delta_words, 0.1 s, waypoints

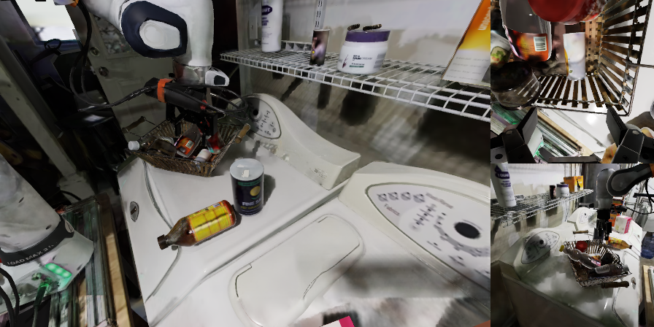R -173 293 508, -22 97 3, 92 22 -32, 85. Camera 440, -3 61 79, 100 4 0

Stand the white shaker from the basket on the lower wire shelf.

R right 3 down 5 away 12 tipnear 1 ccw 1 open 1
